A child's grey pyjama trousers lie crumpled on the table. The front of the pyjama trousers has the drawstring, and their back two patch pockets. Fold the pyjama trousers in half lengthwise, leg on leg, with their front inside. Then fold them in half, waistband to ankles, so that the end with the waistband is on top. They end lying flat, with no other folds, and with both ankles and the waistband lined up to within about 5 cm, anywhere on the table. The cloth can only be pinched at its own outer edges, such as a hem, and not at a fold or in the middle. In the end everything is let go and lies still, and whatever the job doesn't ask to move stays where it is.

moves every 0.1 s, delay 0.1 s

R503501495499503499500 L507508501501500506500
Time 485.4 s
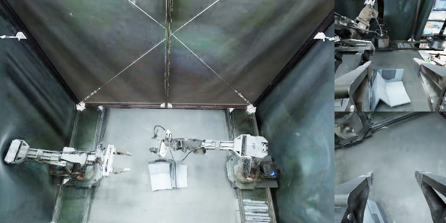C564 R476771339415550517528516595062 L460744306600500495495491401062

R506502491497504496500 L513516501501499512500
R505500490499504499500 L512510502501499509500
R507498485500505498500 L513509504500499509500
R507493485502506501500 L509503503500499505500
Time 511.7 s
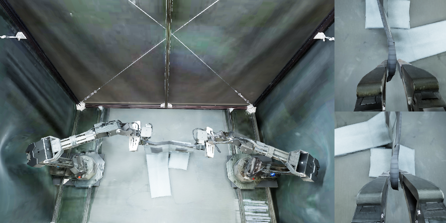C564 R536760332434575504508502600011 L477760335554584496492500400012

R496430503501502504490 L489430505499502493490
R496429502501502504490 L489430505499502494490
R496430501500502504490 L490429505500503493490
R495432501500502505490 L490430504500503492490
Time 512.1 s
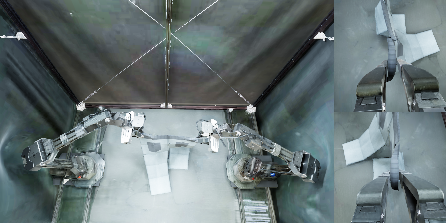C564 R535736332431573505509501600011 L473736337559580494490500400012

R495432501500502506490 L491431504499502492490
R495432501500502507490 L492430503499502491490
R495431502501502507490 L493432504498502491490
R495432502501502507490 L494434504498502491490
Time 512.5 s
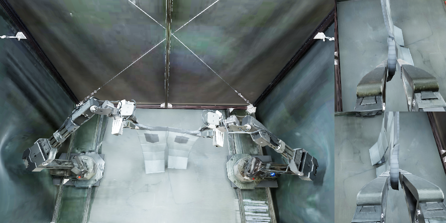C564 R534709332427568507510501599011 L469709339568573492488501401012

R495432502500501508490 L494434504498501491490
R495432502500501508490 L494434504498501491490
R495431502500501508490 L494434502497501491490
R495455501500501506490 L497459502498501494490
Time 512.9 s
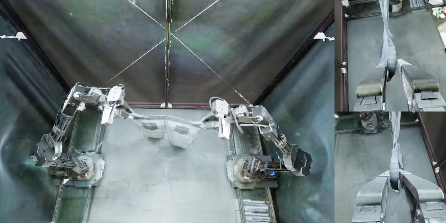C564 R533685333421561509511500599011 L467684341576565491488501401011

R497479501499500503490 L499483501499501497490
R497495501 L502497500
R496498501 L503501501
R496499501 L503502502
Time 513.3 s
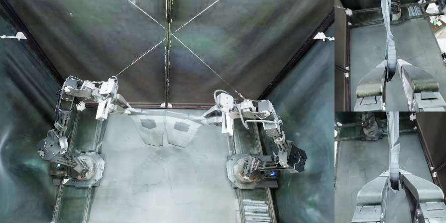C564 R533677333420559509511500599011 L466677341578562491488501401012

R496499501 L503501502
R497499501 L503502502
R497499500 L502501501
hold
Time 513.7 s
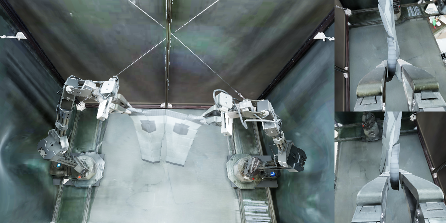C564 R532677334420559509512501599011 L466677341578562490487500401012

hold
hold
hold
hold
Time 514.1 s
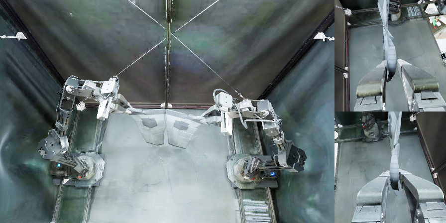C564 R532677334419558509512501599011 L466677341578562490487500401012

hold
hold
hold
hold
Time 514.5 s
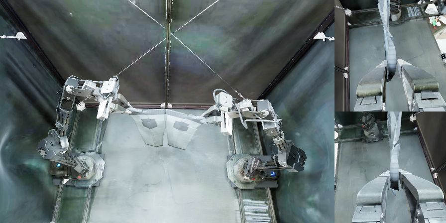C564 R532677334419558509512501599011 L466677341578561490487500401012

hold
hold
hold
hold
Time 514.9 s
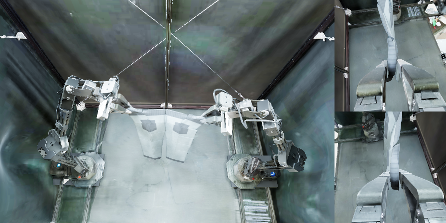C564 R532677334419558509512501599011 L466677341578561490487500401012

hold
hold
hold
hold
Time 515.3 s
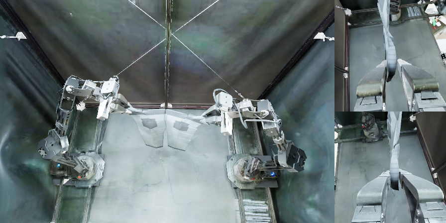C564 R532677334419558509512501599011 L466677341578562490487500401012

hold
hold
hold
hold
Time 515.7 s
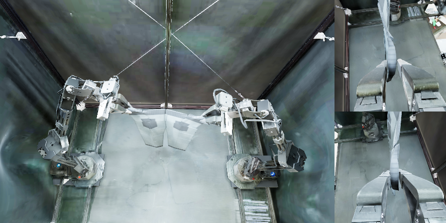C564 R532677334419558509512501599011 L466677341578562490487500401012

hold
hold
hold
hold
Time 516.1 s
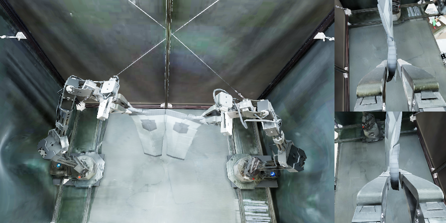C564 R532677334419558509512501599011 L466677341578562490487500401012

hold
hold
hold
hold
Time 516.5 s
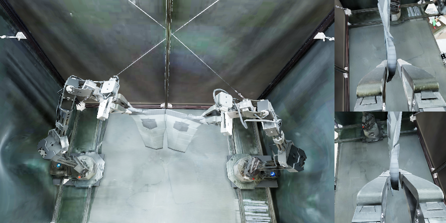C564 R532677334419558509512501599011 L466677341578562490487500401012

hold
hold
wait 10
R499510489 L499509488501501501490
R497519477 L498519477
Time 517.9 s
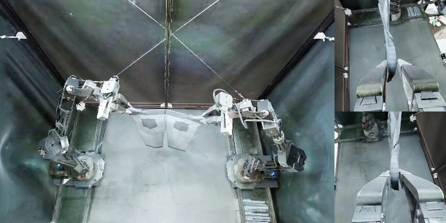C564 R532677334419558509512501599011 L466678341578562490488499401011

R496521472500500499490 L496518471501501501490
R497526474500500497490 L496521474501500502490
R497529480500500496490 L497526479501500504490
R497528484500500496490 L499526482501500505490
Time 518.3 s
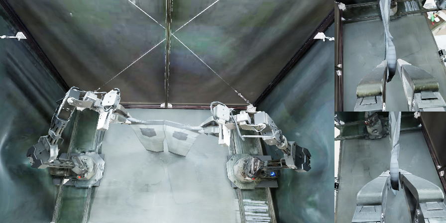C564 R530684324420560509512502599011 L465685333576565490487500401011

R498519491501500497490 L499516489501500503490
R500518497501501497490 L500514496501500502490
R501518500 L500514500501499502490
R501518501500501498490 L500515500501499503490
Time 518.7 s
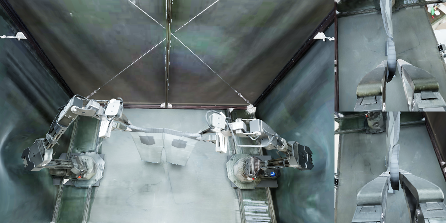C564 R530691321423563509512501599011 L465692329573568490487500401011

R500516500500500498490 L500513499
R500513500 L500510499501501502490
R500512500500500498490 L500508500
R500511500 L501507499501501501490
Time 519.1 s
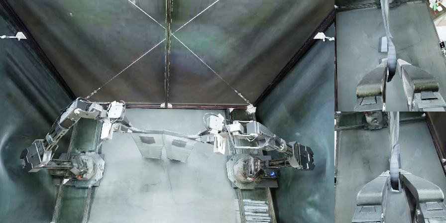C564 R530696321424564509512501599011 L465697329570570491487500401011

R501510500500500498490 L500507499501500501490
R501510500 L501507499
R501508500 L500504499
R501505500
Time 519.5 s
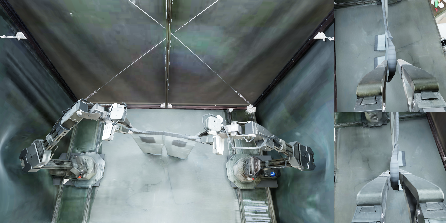C564 R529699321425566509512501599011 L465700329569572491487500401011

R501503499
hold
R501502499 L500498499
hold
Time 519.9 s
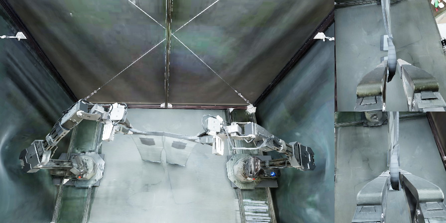C564 R530700321425566509512501599011 L465700329569572491487500401011

hold
hold
hold
hold
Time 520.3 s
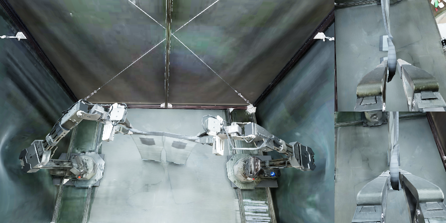C564 R530700321425566509512500599011 L465700329569572491487500401011

R501502515 L502500515500500501490
R503503530 L504502530
R506504542 L505504541
R505505545 L505504545
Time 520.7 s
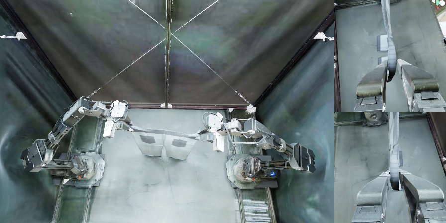C564 R530700326425565508511500599011 L466700334569572491486501401011

R505504543 L506503543
R504504541 L506502542
R502503523498500499490 L503504523
R500501505 L500504505
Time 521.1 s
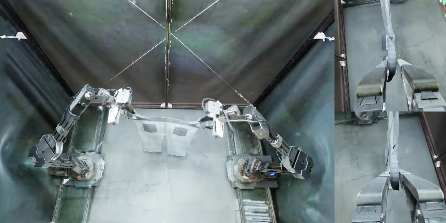C564 R532703341426567509513501599011 L468702348569572491487501401011

R498509493 L500513495499500501490
R498520494500499499490 L499524494499501503490
R499531501 L500533500500501503490
R500537507500500497490 L501538506500500504490
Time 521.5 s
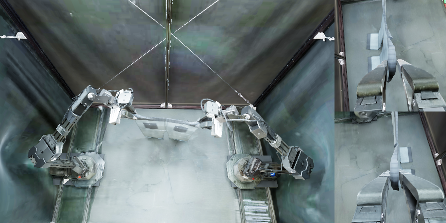C564 R532708340426567508512502599010 L468707348567573491487500401011

R501536511 L501537509500499503490
R501535509500500498490 L500537506500499504490
R501534505500500498490 L499536502500500504490
R499525488 L497527485
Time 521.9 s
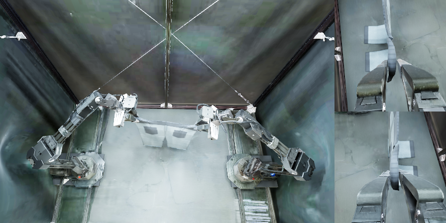C564 R532721342429570507512501599010 L468720350564576491487500401011

R497514473 L496517469
R494507462 L495509461
R494505460 L494506459
R495505460500500499490 L493505459
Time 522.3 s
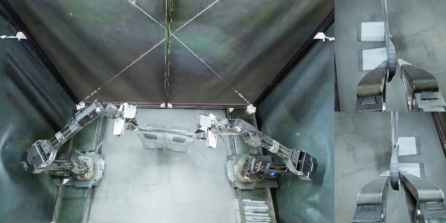C564 R531727334430571508512501599010 L467726341563577491486500401011

R495504461 L494505460
R495513465 L495515464500500502490
R496522470501499498490 L496525469500499503490
R496526475 L496528473501500504490
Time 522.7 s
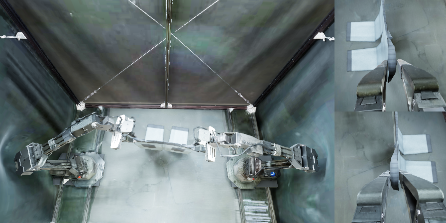C564 R529730320430571508513502599010 L466729327562578491486500401011

R496528475 L497531474501500504490
R495529473501500498490 L496532474501500504490
R496527474 L497531474500500503490
R495529474501499497490 L497530474500500503490
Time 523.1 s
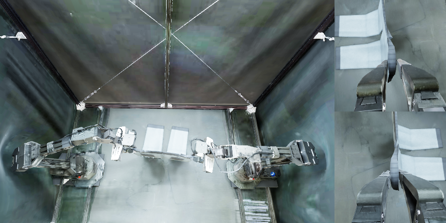C564 R528740310432573508513502599010 L465739317559580492486501401011

R495531474501499497490 L497531474501499503490
R495529475501499497490 L497530475501500503490
R495530475504499497490 L497531474503500503490
R494531475506499497490 L497532475505500503490
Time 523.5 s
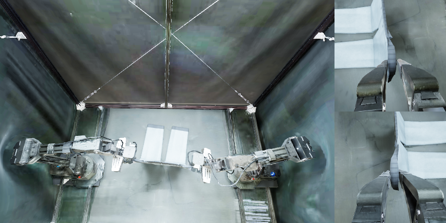C564 R527749301434574508513501599010 L464749307557582492486500401011

R495528477506499497490 L497529476506501503490
R496529478509499497490 L497530477510501502490
R495530477512500496490 L498533477512500502490
R496527479512499496490 L499530479512501502490
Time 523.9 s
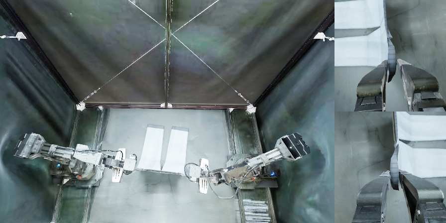C564 R526760292436576513513494599010 L462758299555583499487507401011

R496527479512499497490 L498531480513501502490
R495527480513500497490 L498532480514499502490
R496524481512500497490 L498528481513500501490
R495523478512500498490 L498528480514501501490
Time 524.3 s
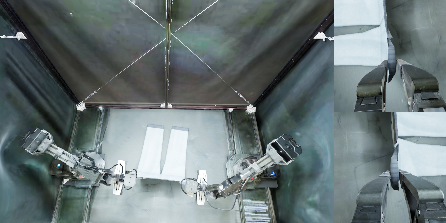C564 R525770284440577523512480597010 L462768290554583509487520403011

R492521476512501499490 L498530480515500501490
R492516479511500499490 L498527482513500502490
R492516478512500499490 L498525482514500501490
R491518476513501499490 L498527481515499501490
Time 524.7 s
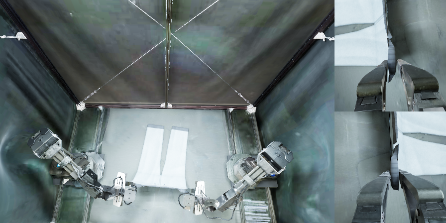C564 R524780277442575533510467594010 L461777282553582521486533406011

R492514479510501499490 L499520481512500500490
R493514477510501499490 L500519479513500499490
R491515474512502499490 L502519476514498499490
R493511479510501500490 L502515481512499499490
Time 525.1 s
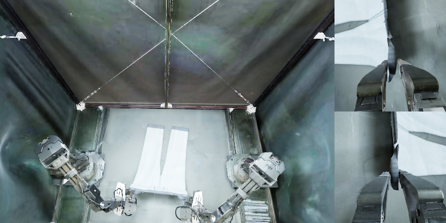C564 R523787269445572543509454588010 L460786274552579533486546412011

R493509479509501500491 L502513481511499499490
R491507480509502500491 L502512482510498498490
R492507480509502500491 L501511481510498498490
R494502485506501501491 L501507487507499498490
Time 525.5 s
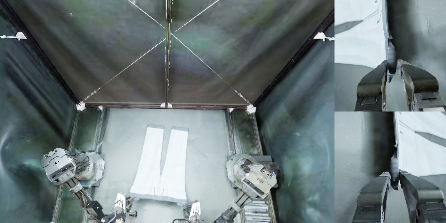C564 R521793262448567552509443582010 L460792267552574543486556419011

R495500487505501501491 L502504490506499498490
R494499489505500501491 L503503492506498498490
R494498489505500500491 L502503491506499498490
R494497489504500501491 L501502492505499498490
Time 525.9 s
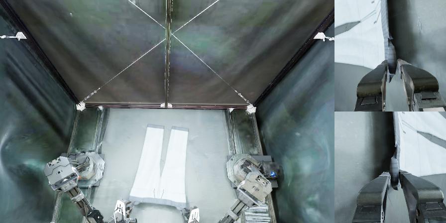C564 R520797258449564557508438578010 L460795263551571548486562423011

R495496490504501501491 L502501493504499498490
R495495492503501501491 L502501494504499498490
R495495491503501501491 L502500494504499498490
R497497492503501501491 L502500494504499498490
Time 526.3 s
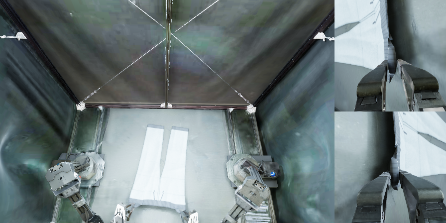C564 R519798255450562560508434575010 L459797260551569551486566426011

R498495493 L502499496503499497490
R498492495 L502497499502499497490
R497491498 L502496500
R497490498 L503496501
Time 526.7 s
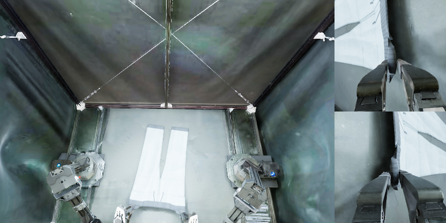C564 R519799254450561562508432573010 L459797259552567553486568428011

R497491498 L502495501
R497491497 L503496501
R498492499 L502496500
R498494499 L501498500
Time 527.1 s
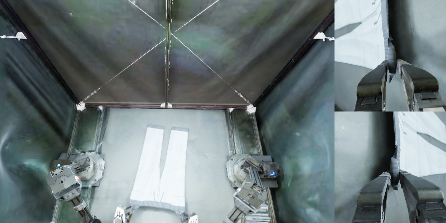C564 R519798254450561562508432573010 L460797259552566554488568428011

R499496499
R499496499
R499497500
R500497500
R500498500
R500498499
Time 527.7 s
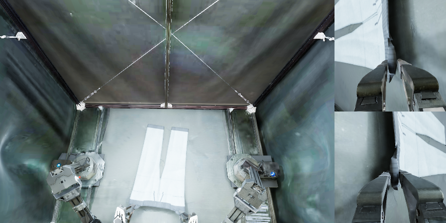C564 R519798254450560562509432573010 L460796259553566554488568428011

hold
hold
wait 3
R500500500500500500528 L500500500500499501527
R500500501500500500528 L500500500500499500527
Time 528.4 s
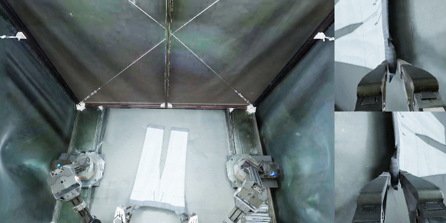C564 R519797253449560562509432573013 L460796259553566554488568428014

R500500500500500500521 L500500500499500500521
hold
hold
hold
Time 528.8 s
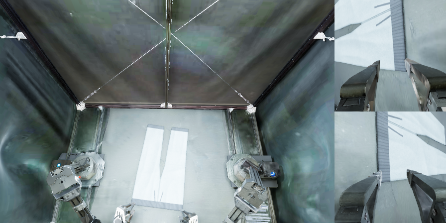C564 R519797253449560562509433573037 L460796258553566554488568428037

hold
R500483500 L500482501
R500465500 L500464501
R498468515497505502500 L505472501499502505500
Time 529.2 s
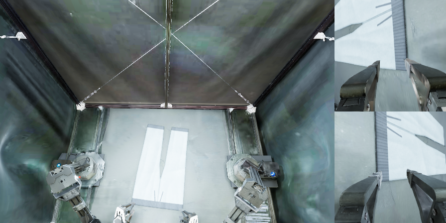C564 R519794253449560562508432573037 L460794259553566554488568428037

R497481529495511504500 L510488500497505510500
R497493533495512503500 L512500502497504511500
R497498543496515503500 L515501502495505510500
R499499546495516504500 L516501500495507511500
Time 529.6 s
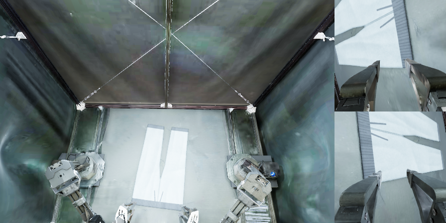C564 R518786260452561563518437576037 L462790260548572551476566429037

R500499539496514504500 L515500499495506509500
R502500541496514504500 L517499500494507508500
R504501543496515504500 L520499500493510509500
R504501537497513503500 L518497499493508507500
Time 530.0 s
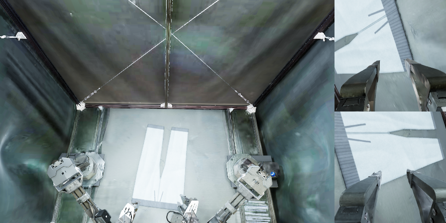C564 R518784272458563566534444575037 L466792260542580543461559430037

R505501539497514503500 L521495500492508505500
R508502542496516504500 L523493499491511505500
R507502536497513503500 L521493499492509504500
R509503540497514503500 L525490500492510502500
